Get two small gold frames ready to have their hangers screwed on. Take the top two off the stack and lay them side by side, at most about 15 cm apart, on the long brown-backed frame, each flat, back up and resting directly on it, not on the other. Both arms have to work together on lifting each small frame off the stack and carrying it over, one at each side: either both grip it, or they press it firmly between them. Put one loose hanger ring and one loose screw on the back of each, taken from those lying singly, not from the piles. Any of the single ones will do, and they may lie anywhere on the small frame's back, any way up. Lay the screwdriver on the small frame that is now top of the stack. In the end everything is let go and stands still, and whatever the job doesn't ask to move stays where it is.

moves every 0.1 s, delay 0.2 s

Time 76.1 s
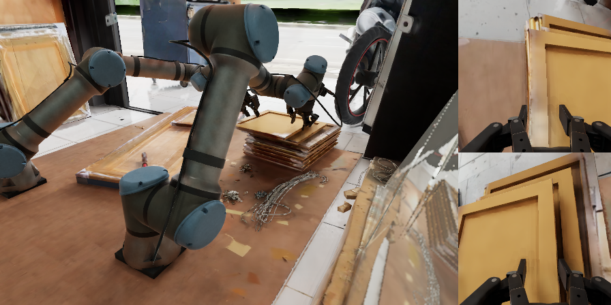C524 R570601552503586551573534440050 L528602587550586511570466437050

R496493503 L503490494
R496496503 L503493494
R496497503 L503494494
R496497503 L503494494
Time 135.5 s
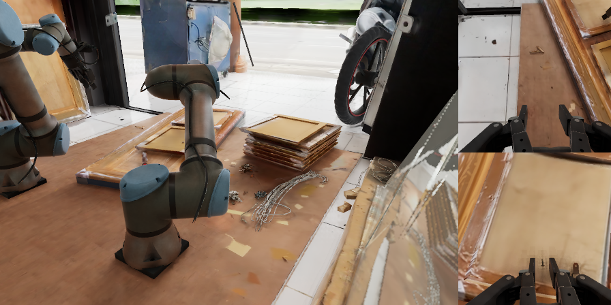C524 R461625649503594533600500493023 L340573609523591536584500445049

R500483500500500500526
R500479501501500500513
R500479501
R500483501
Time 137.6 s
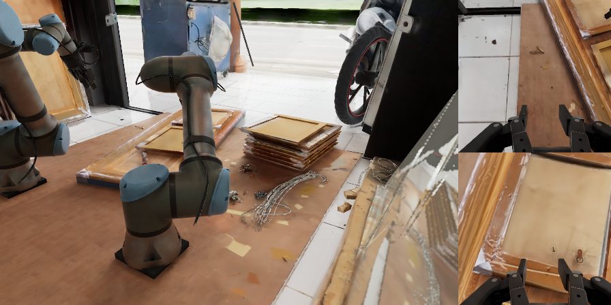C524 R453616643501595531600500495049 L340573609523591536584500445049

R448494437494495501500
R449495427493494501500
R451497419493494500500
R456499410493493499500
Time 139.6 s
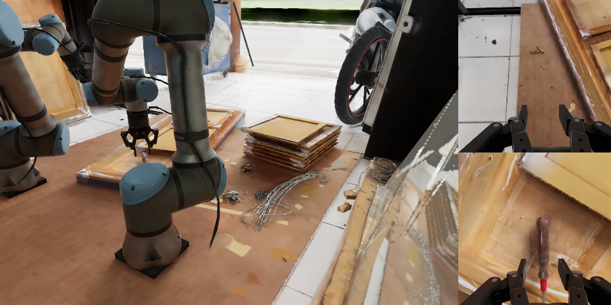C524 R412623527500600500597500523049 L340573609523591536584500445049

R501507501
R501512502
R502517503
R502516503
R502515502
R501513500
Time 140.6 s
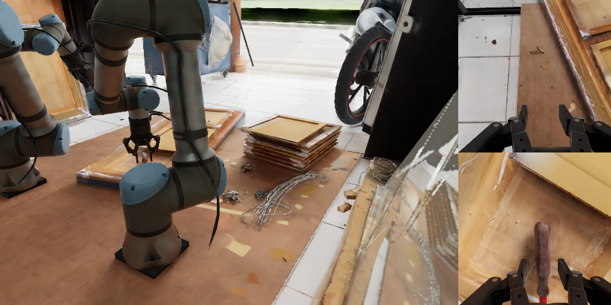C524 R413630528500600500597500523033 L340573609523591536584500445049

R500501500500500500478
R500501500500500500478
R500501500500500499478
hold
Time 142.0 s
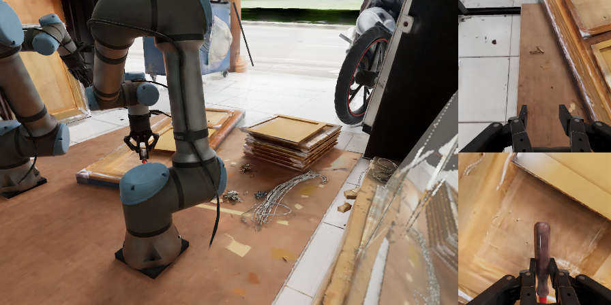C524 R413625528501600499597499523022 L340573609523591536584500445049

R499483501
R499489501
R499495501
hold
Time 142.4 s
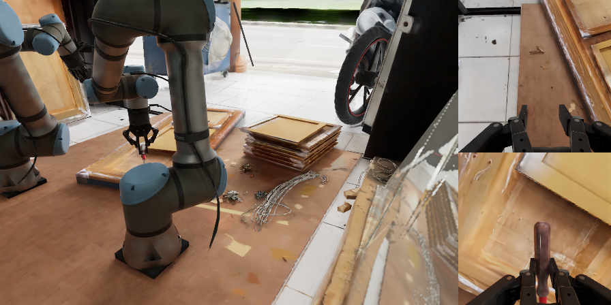C524 R413620528501600499597499523022 L340573609523591536584500445049

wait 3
R501498504
R505495513500502501490
R512491527500505500490
R521488540500508500490
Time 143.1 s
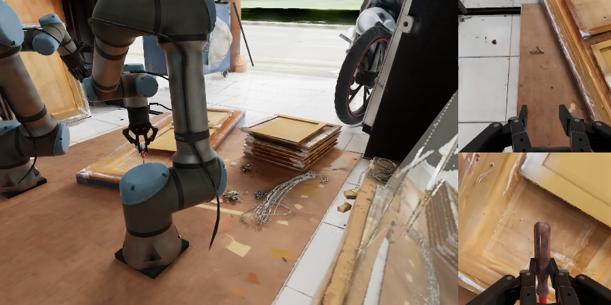C524 R413618530500600500597500523022 L340573609523591536584500445049

R530484553500510500490
R542482562499512500490
R554480569499514500490
R568480572499516500490
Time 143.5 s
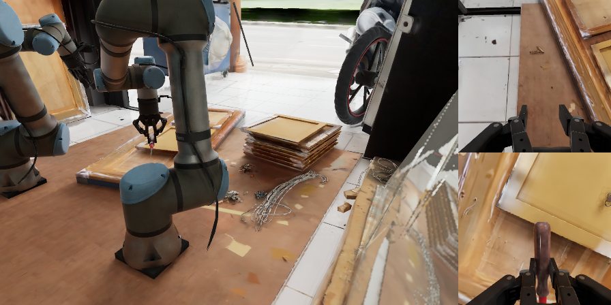C524 R424613547500600500599500511022 L340573609523591536584500445049

R583480572500517500490
R596480569500517500490
R609481562500517500490
R619484553500518500490
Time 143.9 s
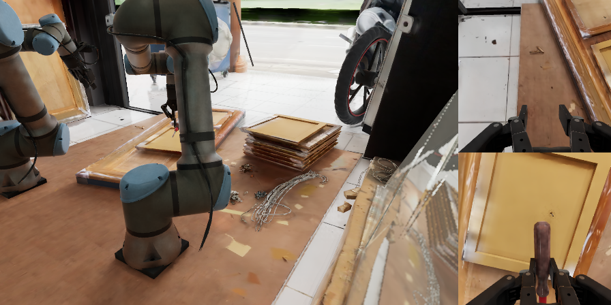C524 R448606570500600500600500493022 L340573609523591536584500445049

R627487540499518500490
R630489528499518500490
R631491515499517500490
R626494503500516500490
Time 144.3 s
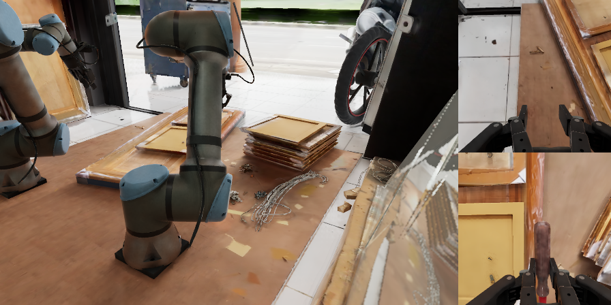C524 R498598588500600500595500468022 L340573609523591536584500445049

R619496492500515500490
R606498485500514500490
R592499480500512500490
R575501479500509500490
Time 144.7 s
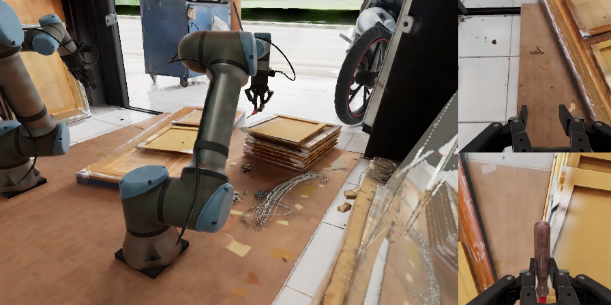C524 R537596587500600500588500452022 L340573609523591536584500445049

R556502482499507500490
R533502488499504500490
R514502495
R503503498
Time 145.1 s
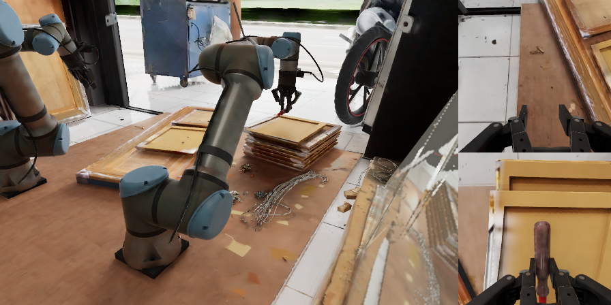C524 R564595579500600500581499441022 L340573609523591536584500445049

R501502499
R501502499
R501502499
R501502499
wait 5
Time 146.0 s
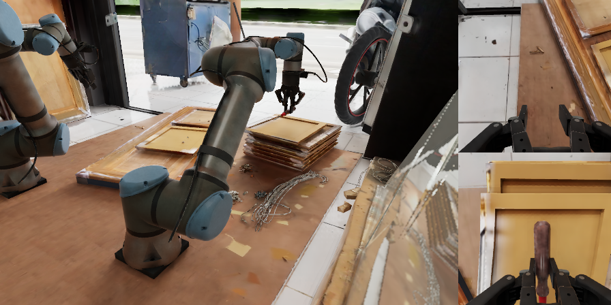C524 R565596579500600499581499441022 L340573609523591536584500445049

R500506500
R500512500
R500517500
R500516500
R500516500
R500514500
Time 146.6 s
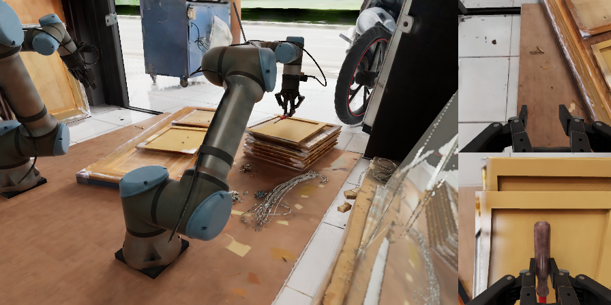C524 R565600579500600499581499441022 L340573609523591536584500445049

R500512500
R500510500
R500506500500500500528
R500503500500500500528
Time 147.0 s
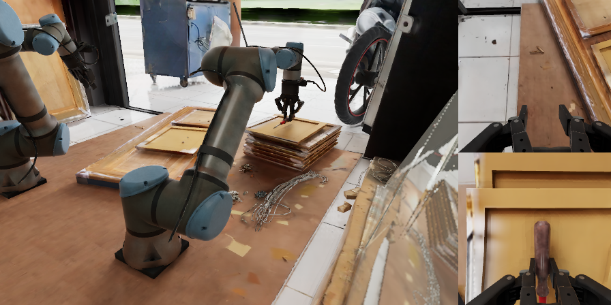C524 R565606579500600499581499441022 L340573609523591536584500445049

R500500500500500500528
R500500500500500500520
R499500500500500500507
hold
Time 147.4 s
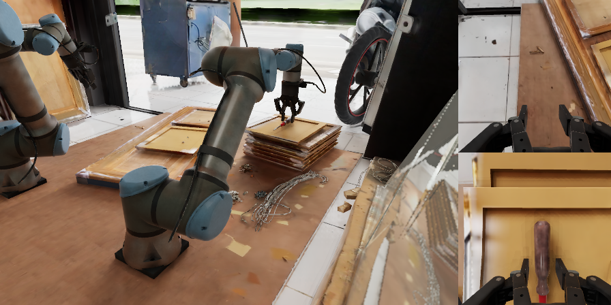C524 R565607579500600499581499441046 L340573609523591536584500445049

hold
hold
hold
hold
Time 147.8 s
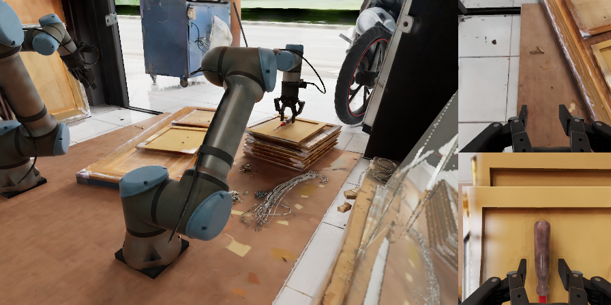C524 R565607579500600499581499441050 L340573609523591536584500445049

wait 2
R500493500
R500488500
R500483500
R500483500
R500483500
R501483500
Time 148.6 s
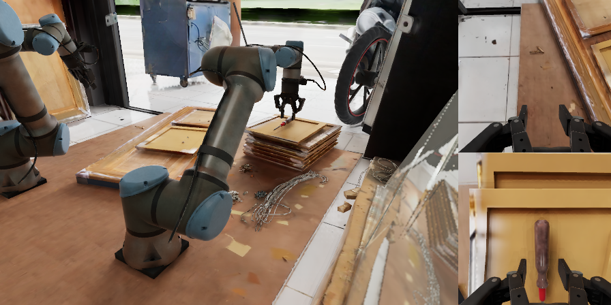C524 R565602579500600499581499441050 L340573609523591536584500445049

R501484500
R501485500
R500486500
R500486500
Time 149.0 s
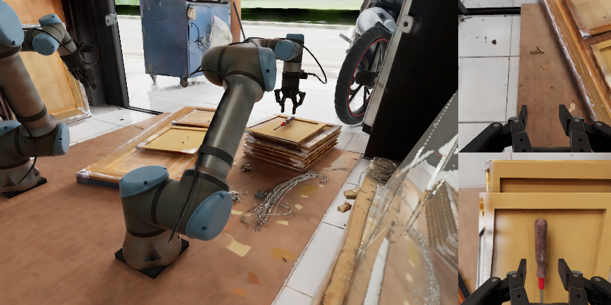C524 R565596579500600500581499441050 L340573609523591536584500445049

R500486500
R500486500
R501486500
R500488500
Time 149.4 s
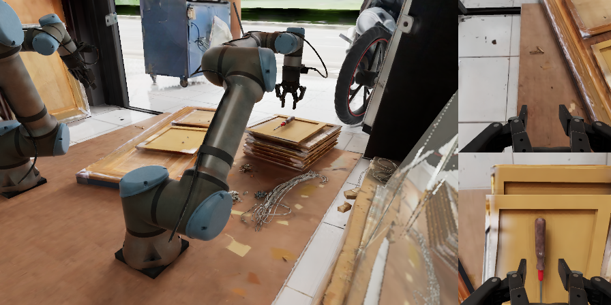C524 R565590579500600500581499441050 L340573609523591536584500445049

R500495500
hold
R501503500
R501502500
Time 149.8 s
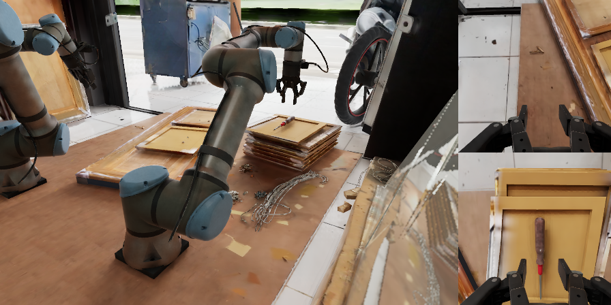C524 R565586579500600500581499441050 L340573609523591536584500445049

R500502500
hold
hold
hold
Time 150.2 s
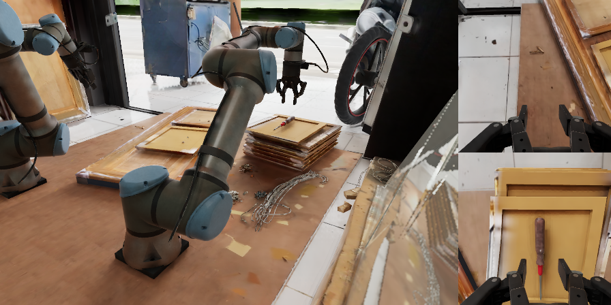C524 R565586579500600499581499441050 L340573609523591536584500445049

hold
hold
hold
hold
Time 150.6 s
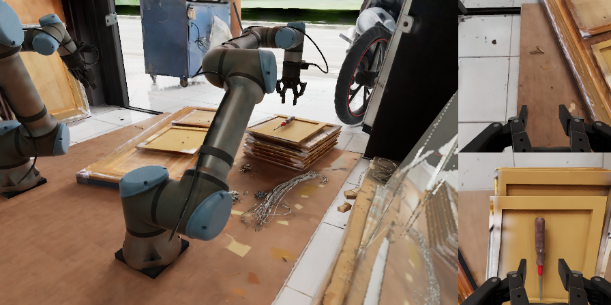C524 R565587579500600499581499441050 L340573609523591536584500445049

hold
hold
hold
hold
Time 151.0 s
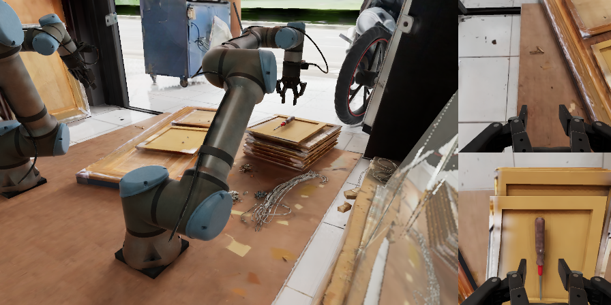C524 R565587579500600499581499441050 L340573609523591536584500445049

hold
hold
hold
hold
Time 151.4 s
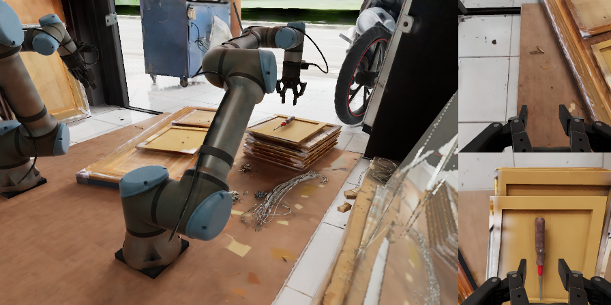C524 R565587579500600499581499441050 L340573609523591536584500445049

done
